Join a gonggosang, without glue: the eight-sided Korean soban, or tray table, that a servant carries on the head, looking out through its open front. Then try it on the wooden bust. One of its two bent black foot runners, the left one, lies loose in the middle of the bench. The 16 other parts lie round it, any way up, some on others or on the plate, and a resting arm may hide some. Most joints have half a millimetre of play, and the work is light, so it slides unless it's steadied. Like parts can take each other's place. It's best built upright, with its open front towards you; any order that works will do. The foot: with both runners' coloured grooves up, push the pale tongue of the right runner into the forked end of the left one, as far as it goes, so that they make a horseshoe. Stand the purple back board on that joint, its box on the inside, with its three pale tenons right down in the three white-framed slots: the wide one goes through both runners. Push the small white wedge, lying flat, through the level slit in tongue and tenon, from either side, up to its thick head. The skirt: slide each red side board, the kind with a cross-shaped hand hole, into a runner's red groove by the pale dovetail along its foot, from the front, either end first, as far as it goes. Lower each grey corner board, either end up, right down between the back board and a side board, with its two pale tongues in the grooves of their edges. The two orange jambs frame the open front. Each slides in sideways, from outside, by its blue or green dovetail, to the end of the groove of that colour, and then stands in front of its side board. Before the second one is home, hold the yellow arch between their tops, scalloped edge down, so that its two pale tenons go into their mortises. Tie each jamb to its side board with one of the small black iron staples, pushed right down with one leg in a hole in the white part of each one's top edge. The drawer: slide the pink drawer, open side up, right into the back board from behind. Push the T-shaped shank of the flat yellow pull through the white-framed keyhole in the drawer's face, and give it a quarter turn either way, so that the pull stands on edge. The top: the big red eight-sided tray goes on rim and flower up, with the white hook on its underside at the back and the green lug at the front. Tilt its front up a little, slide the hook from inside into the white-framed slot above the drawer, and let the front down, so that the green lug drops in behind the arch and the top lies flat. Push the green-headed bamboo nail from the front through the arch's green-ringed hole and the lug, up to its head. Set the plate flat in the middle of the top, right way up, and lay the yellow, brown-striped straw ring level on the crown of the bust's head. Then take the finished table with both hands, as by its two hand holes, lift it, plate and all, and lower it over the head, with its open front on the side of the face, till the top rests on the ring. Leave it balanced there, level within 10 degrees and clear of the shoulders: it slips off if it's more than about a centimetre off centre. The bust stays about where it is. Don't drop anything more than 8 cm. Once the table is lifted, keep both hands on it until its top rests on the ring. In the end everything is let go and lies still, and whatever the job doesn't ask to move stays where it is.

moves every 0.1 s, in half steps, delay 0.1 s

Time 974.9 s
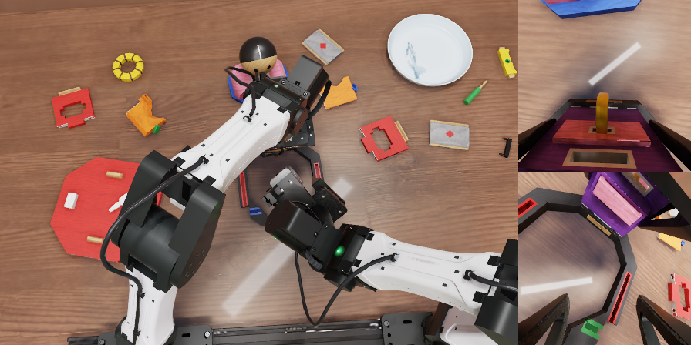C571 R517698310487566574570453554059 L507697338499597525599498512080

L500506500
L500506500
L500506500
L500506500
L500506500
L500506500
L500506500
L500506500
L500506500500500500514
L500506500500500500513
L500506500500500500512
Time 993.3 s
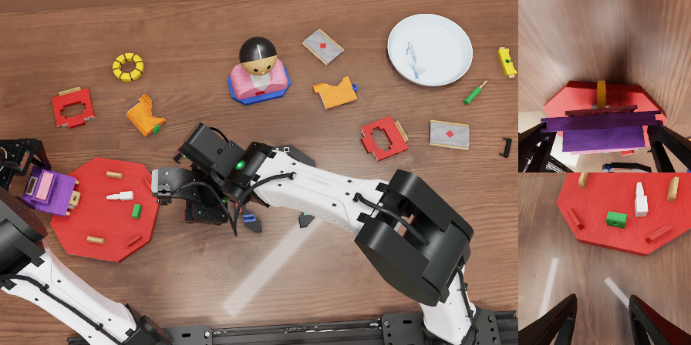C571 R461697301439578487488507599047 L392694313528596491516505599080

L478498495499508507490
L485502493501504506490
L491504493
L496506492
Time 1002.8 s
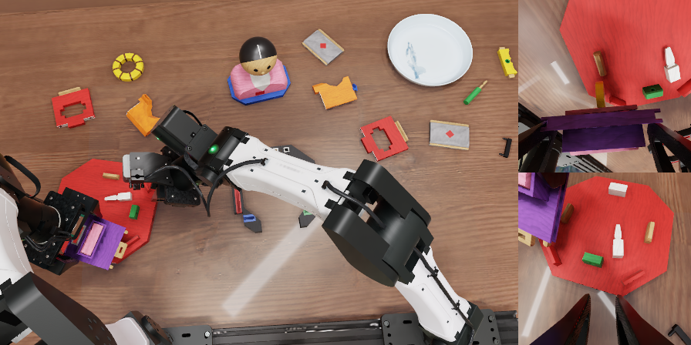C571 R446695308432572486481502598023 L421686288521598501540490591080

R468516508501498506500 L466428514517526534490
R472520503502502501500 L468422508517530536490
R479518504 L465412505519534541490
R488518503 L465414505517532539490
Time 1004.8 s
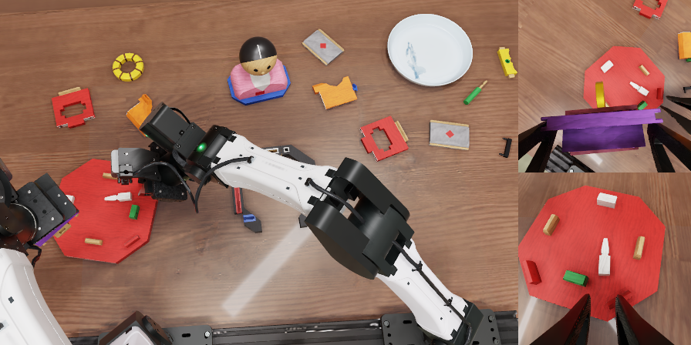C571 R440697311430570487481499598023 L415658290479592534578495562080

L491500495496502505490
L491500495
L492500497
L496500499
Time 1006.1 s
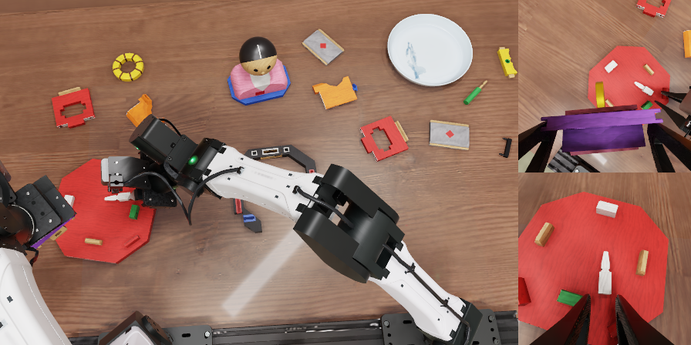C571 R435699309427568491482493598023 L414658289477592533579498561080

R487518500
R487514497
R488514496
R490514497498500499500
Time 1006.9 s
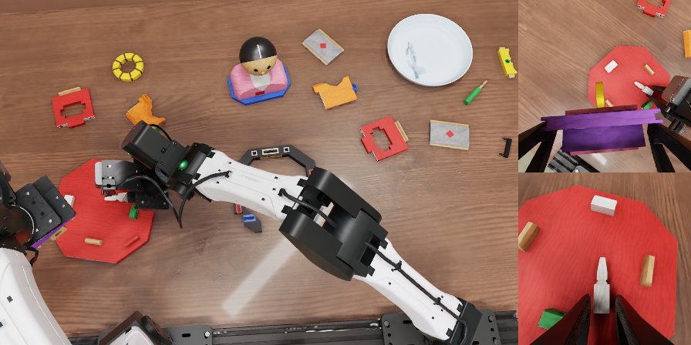C571 R430704310428569492483493598023 L414658289477592533579498561080

R500504497
hold
hold
R501504498
R501504498
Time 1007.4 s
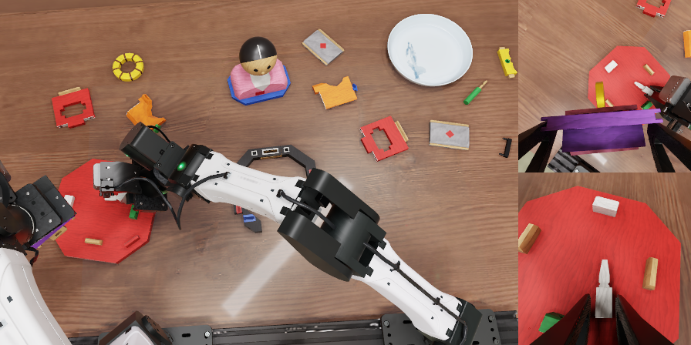C571 R430705309428569492483493598023 L414658289477592533579498561080

R501504498
hold
hold
R500502500500500500477
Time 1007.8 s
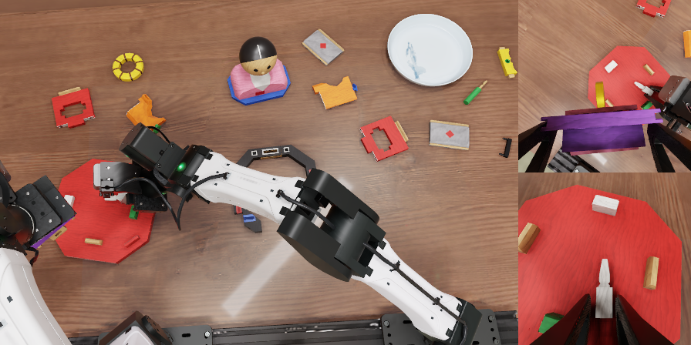C571 R430705309428569492483494598023 L414658289477592533579498561080

R500500500500500500477
R500500500500500500487
R500500500500500500487
R500500500500500500487
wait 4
R503474500
R503448500502500501490
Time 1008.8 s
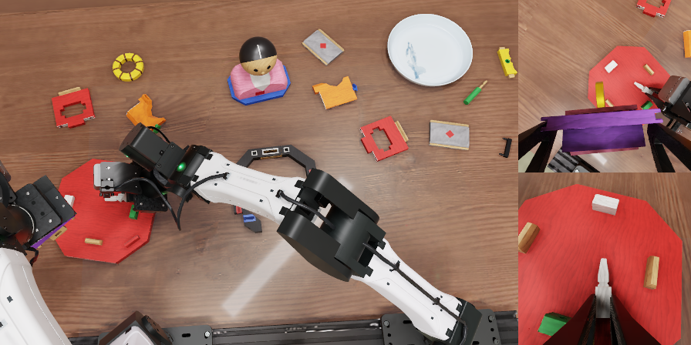C571 R430705309429570492484494598014 L414658289477592533579498561080

R500432500
R499414502505500507490
R509424502504510508490 L510502510507510498490
R522436502504522508490 L519504518513522493490
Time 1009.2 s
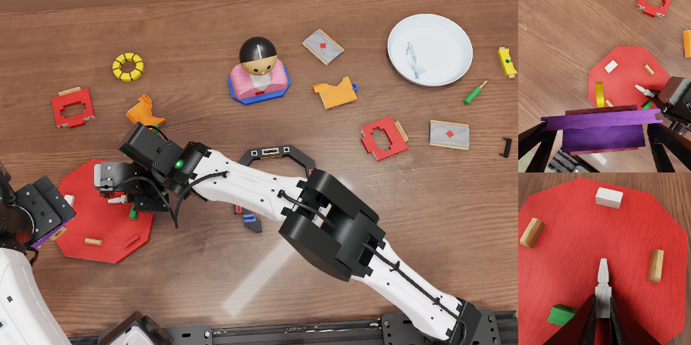C571 R431704308432572491484497599014 L414658289477592533579498561080

R542440502502536507490 L532512521517534491490
R560450504499546504490 L545520520520544488490
R575454508499552502490 L558528523521550486490
R584454513499556502490 L562530529523554487490
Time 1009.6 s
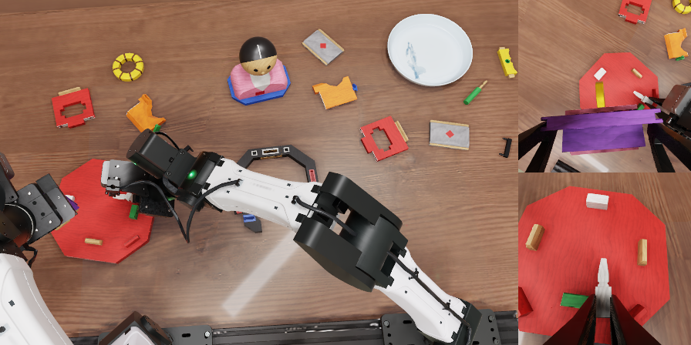C571 R437700308430571503500495600014 L415658292483588544586492550080

R592456517500558503490 L572532534524556486490
R596458517501558506490 L578532537524556486490
R574464516502544504490 L567524525517544488490
R574470523502540504490 L565526524514540486490
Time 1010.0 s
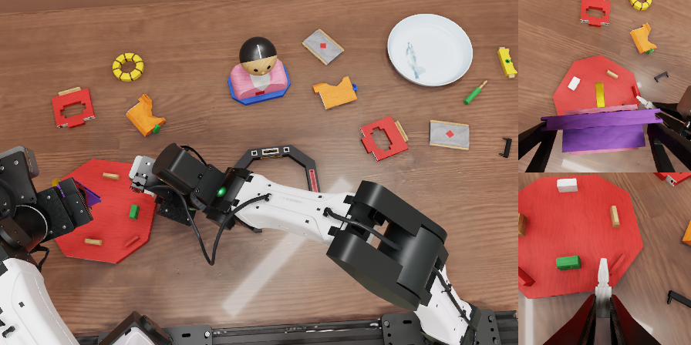C571 R450698309433572520526496597014 L422662296498584555595484528080

R582472529502542504490 L564532528514538486490
R584474529502540504490 L561538526512536484490
R588472527503542505490 L567540525512538482490
R597472529503546505490 L571538526514540483490
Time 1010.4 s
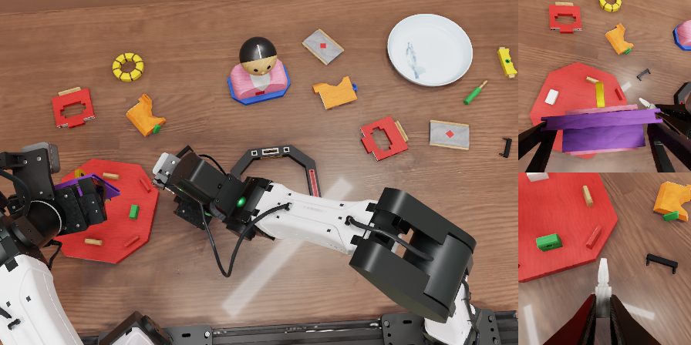C571 R460698309438572531542497591014 L428665300510579560597480511080

R595476525503544505490 L571534523512538484490
R597478526503546505490 L574534523514538483490
R601484524503546505490 L577536525515540484490
R592486522503542505490 L573536520512536484490
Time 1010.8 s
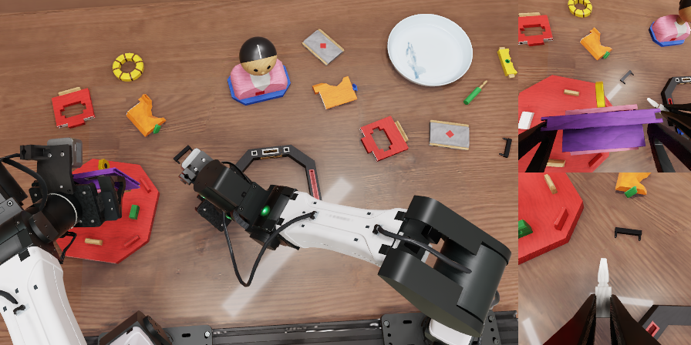C571 R473698311446572542559497581014 L435669305522573564597477493080

R594488523505544504490 L578538518512538482490
R598490522505546504490 L582538522514540483490
R586490520506540505490 L576536514509536482490
R591494524506544505490 L580538512509538482490
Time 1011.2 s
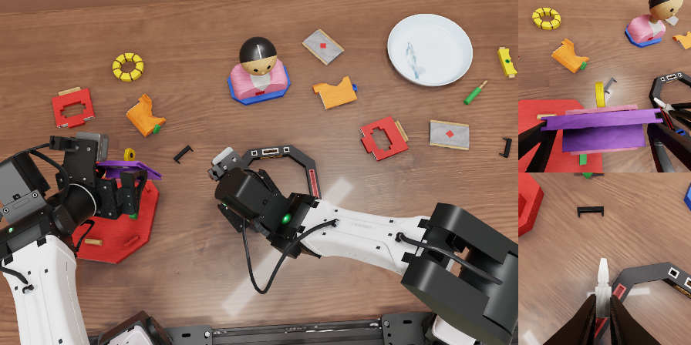C571 R483699312454573551571496570014 L441673310534568566594476476080

R597500523505550507490 L582538519514542483490
R582496522505542504490 L572534509510534485490
R579508519504540501490 L573534504508534483490
R582520516502542497490 L573532507511536483490
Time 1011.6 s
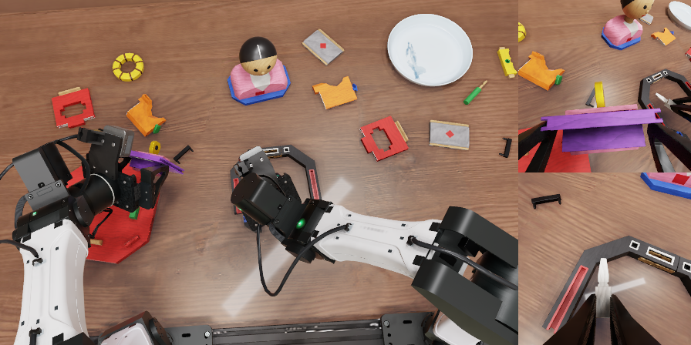C571 R495702314466573560585496553014 L450678315548561564587476458080

R588530511499540494490 L575534506508536483490
R587532516501546496490 L577528513511540483490
R589538520501552496490 L579514529520544485490
R573534514501542496490 L562508519514534488490
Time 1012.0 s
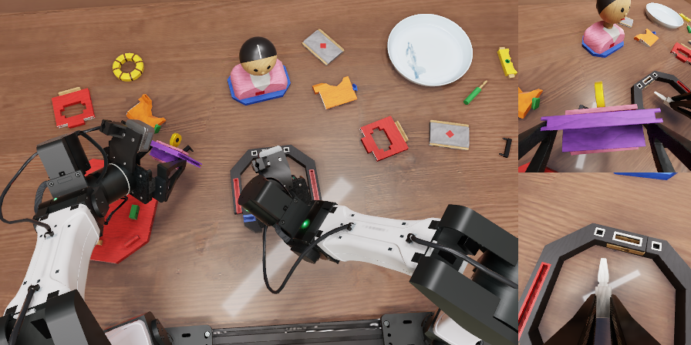C571 R503705315478573564593496537013 L458682321560554560578477442080

R552520521506538499490 L565508518516538487490
R530504526509534505490 L572506529523542487490
R524498524508526503490 L563506520517536488490
R502488527508516506490 L567510512516540487490
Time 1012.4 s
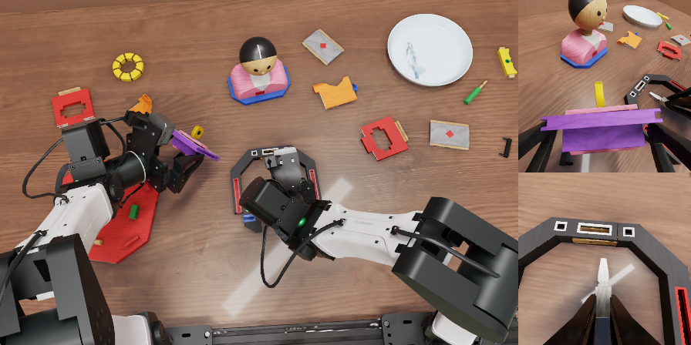C571 R507709317488573567597496522013 L464686326569548554569480430080

R487484526508506509490 L569508519521544486490
R491486524508504506490 L577516525525550484490
R499488517506504502490 L580518518525552484490
R507490513504504501490 L577514513524552483490
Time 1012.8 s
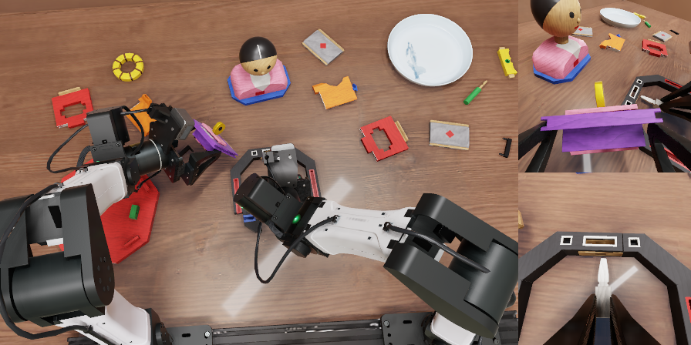C571 R505708319488572569598499518013 L473692331581541542551484416080

R508490512504504501490 L573508507524552483490
R510490510 L554500497520540485490
R511490512504504501490 L549498496522540485490
R510490510 L548502495520538485490
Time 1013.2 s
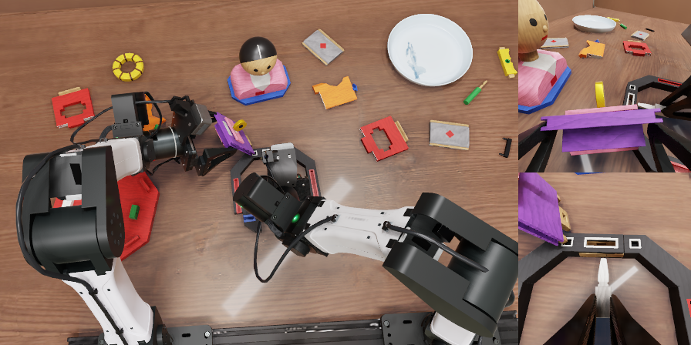C571 R505708319488571569598500518013 L481695335590534527532490406080

R507492508 L544502496521536486490
R505494504 L542504492520532488490
R504494501 L539506490519530489490
R503496500 L532506489516524492490
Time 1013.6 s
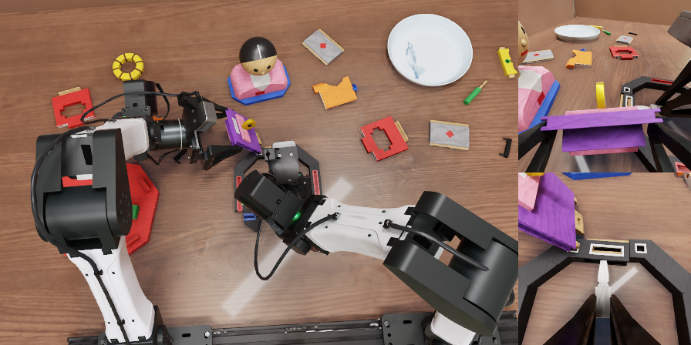C571 R506708321488571570599500517013 L484695337594528517519495402080

R503496500 L525510481514516496490
R503496500 L519516477507510498490
R501496498 L516522470499506502490
R501496498 L516526467495504503490
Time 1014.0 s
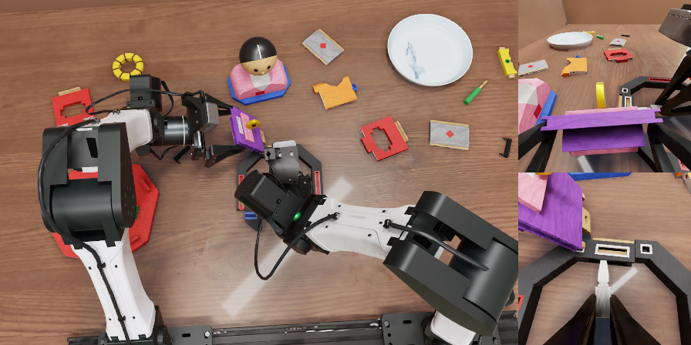C571 R506708321489570570599500516013 L486695337596525512512502401080

R501496498 L514530463492504504490
R501496498 L514530463489504507490
R501496498 L513530464489502507490
L515528466489502507490
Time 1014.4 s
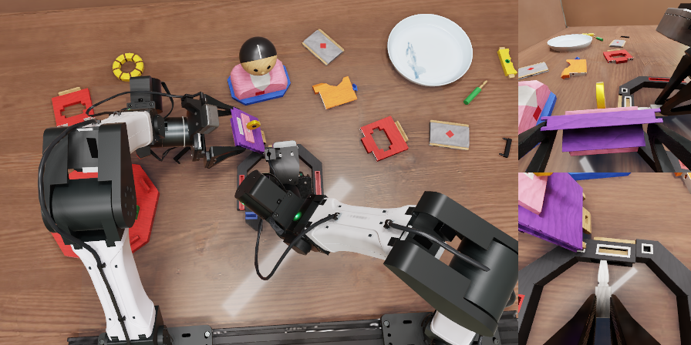C571 R506708321489570570599499516013 L486695337596524512511504401080

L513528467488502506490
L513526467487502507490
L515526468487502507490
R499496502 L512524472488502506490
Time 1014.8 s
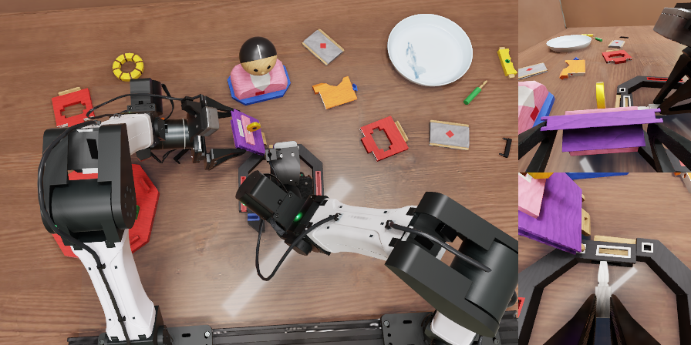C571 R506708320489571570599499516013 L486696336596524512511504401080

R499496502 L513524474488502506490
R499496502 L513524474489502507490
R499496502 L511524476489502507490
R499496502 L511524476489502507490
R499496502 L511524476489502507490
R499496502 L511524476489502507490
R499496502 L511524476489502507490
R499498502 L511524476491502505490
R499498502 L511524476491502505490
L511524476488502506490
L511524476489502507490
R499498502 L511524476489502507490
L511524476491502505490
L511524476491502505490
L511524476488502506490
L511524476488502506490
L511524476489502507490
L511524476491502505490
R503502487 L511524476491502505490
R508506471497498500490 L511524476489502507490
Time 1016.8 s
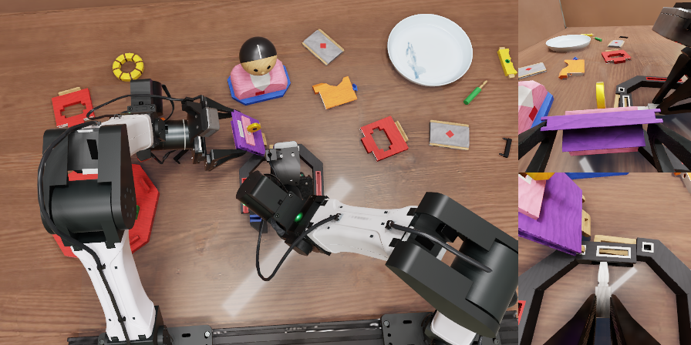C571 R506708320489571570599499517013 L486696335596524512511504401080

R518506468500502497490 L511524476489502507490
R522506469499504494490 L508524481489502507490
R507504475500504497490 L500504500499500504490
R494502482499504502490 L494484523510500500490
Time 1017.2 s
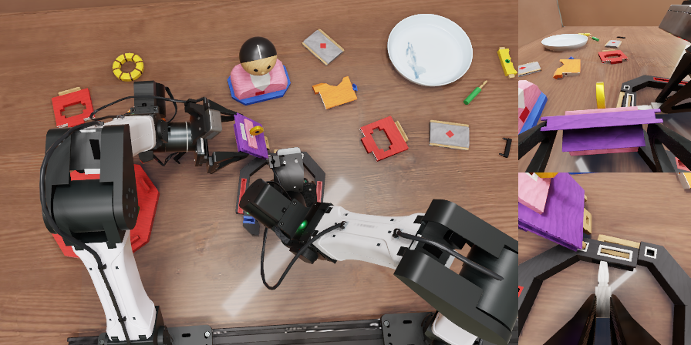C571 R508707317489570570598498517013 L488696334597524510510502401080

R493504487 L489476530514498498490
R495504491 L485472534515498497490
R496508492 L488468528511498496490
R497518490493500499490 L490464523509500495490
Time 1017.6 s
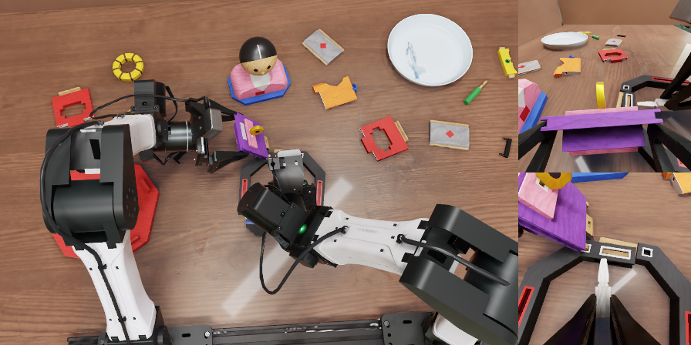C571 R508705316489568572599499516013 L487696335596525510510502401080

R497520488493500499490 L489454517508500493490
R497522488493498499490 L488444518511500493490
R496520489493498499490 L486430517512500492490
R497520490491498498490 L484416518513500490490
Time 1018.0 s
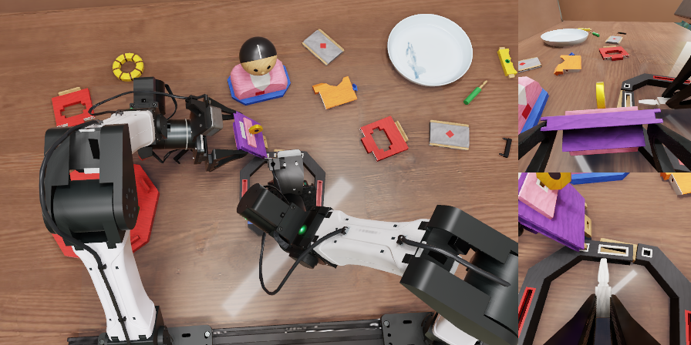C571 R507705316489568572599500515013 L487696335596528510510500401080

R499520492494498498490 L494424511511494493490
R498518493494498498490 L505434504508488496490
R498514496 L503440492492478497490
R500508497 L498446486478470495490
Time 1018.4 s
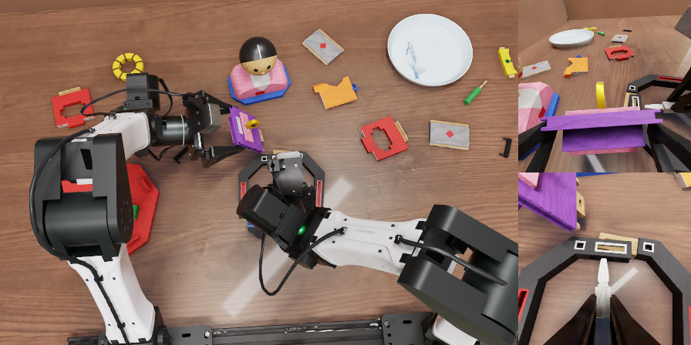C571 R507706315489570571599500516013 L486692336594531515513507401080

L496448489474466494490
L496448489474466494490
L493454489474466494490
L493460489475466496490
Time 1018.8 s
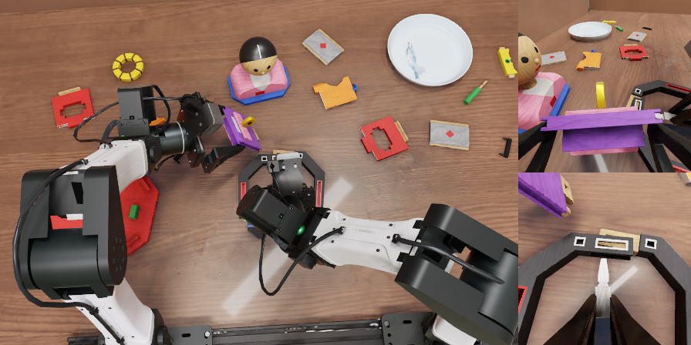C571 R507707315488570570599500516013 L485688334587537531533501406080

L492464491480466497490
L491466493483466499490
L488468493484466500490
L487470494487466500490
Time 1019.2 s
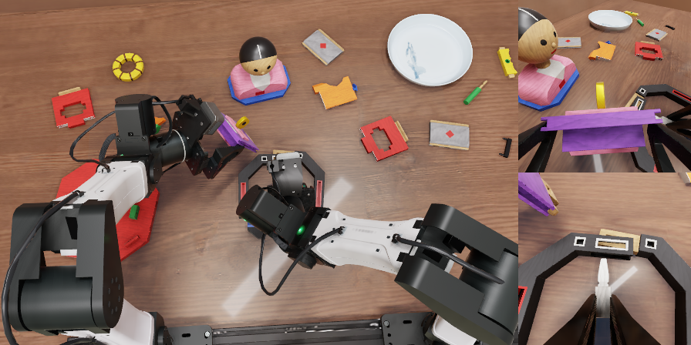C571 R507707315488571570599500516013 L483686332579544542549494413080

L485476493487466500490
L485480490486466502490
L485482490486466502490
L486482492488466503490
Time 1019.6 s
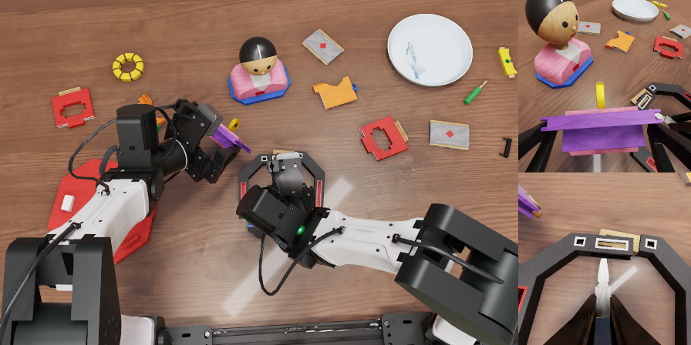C571 R507707315488571570599500516013 L481686330567552552566491425080

L486486492489466501490
L486488492489466501490
L485488490488464503490
L485488490489464504490
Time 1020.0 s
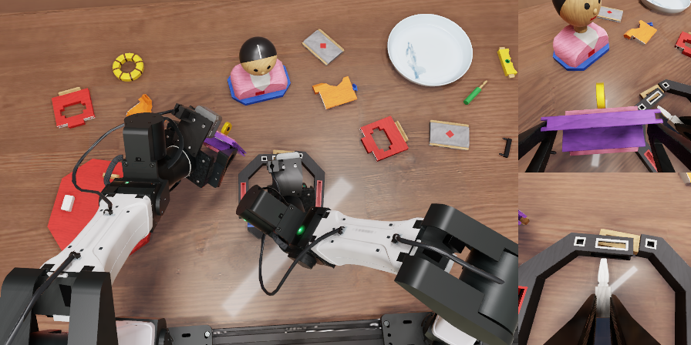C571 R507707315488571570599500516013 L479687328553560559579490439080

L485486493492464504490
L484488495492462504490
L487472507496462502490
L488458518500464500490
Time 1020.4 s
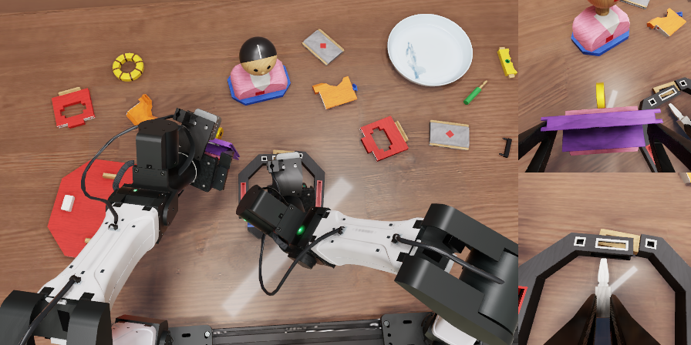C571 R507707315488571570599500516013 L477688326535569563590493457080

L493452525505472497490
L494448526505472497490
L499448524504470498490
L499458520501468498490
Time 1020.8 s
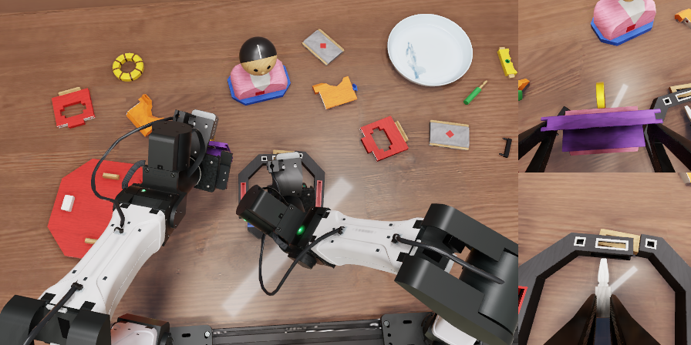C571 R507707315488571570599500516013 L474689326521575563596497472080

L501464521501468498490
L500470523501472498490
L503470525504480495490
L501474521505484494490
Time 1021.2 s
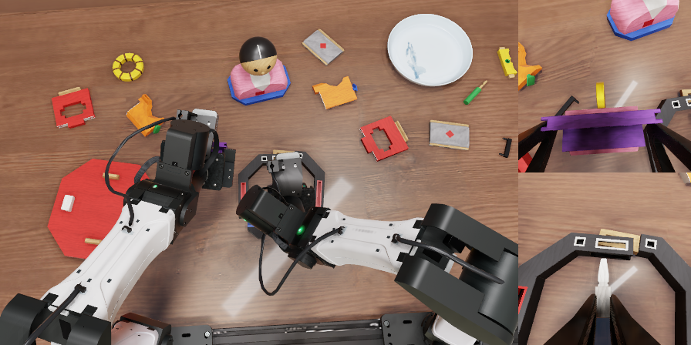C571 R507707315488571570599500516013 L474689325509578562599501485080

L500474516505486494490
L500476513504488495490
L501476511505490494490
L506472515506494492490
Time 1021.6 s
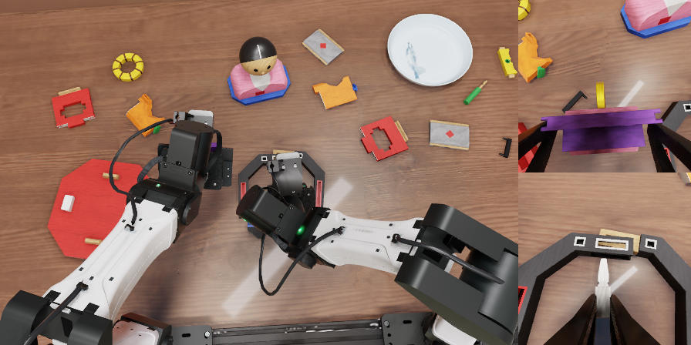C571 R507707315488571570599500516013 L472690325502579561600503492080

L510472516506496492490
L513472516506498492490
L515472517507500491490
L515472517506500489490
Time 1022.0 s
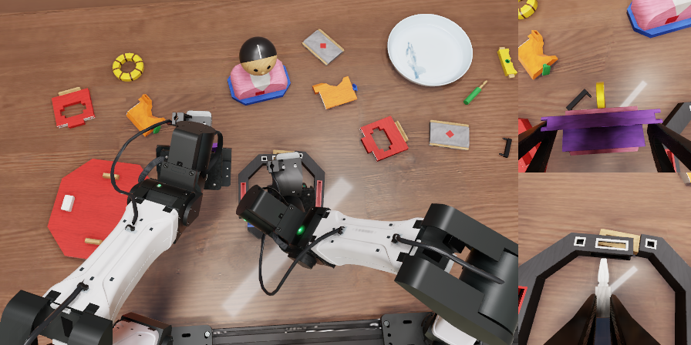C571 R507707315488571570599500516013 L471690325500579561600505495080

L515472517506502489490
L515472517507502491490
L513478513506502492490
L509486507503502492490
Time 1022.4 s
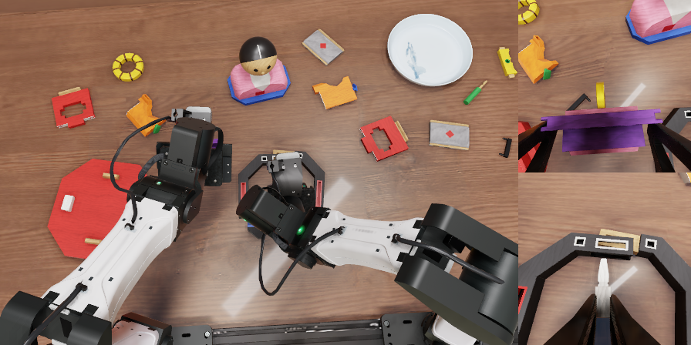C571 R507707315488571570599500516013 L471688326500578562600503496080

L506488505
L505492504
L502494501
hold
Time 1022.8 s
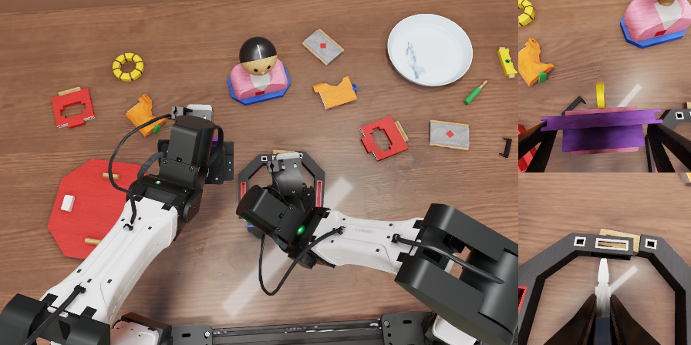C571 R507707315488571570599500516013 L473687327503578563600500494080

hold
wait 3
R501502496507500501490
R500502490513500500490
R505506484516500500490
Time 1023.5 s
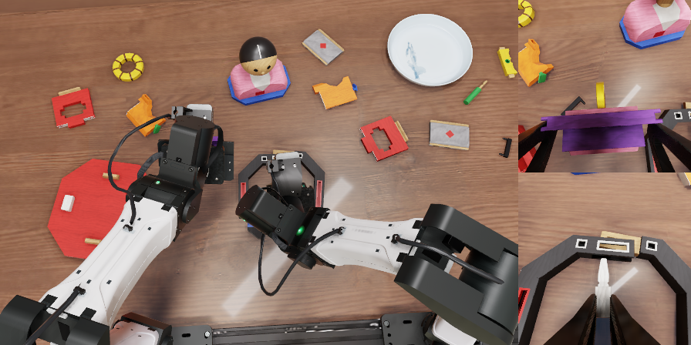C571 R506706315487569572599501517013 L473687327504577563600500494080

R520516478515502497490
R529522477517504495490
R529520477517504495490
R528520481511504493490
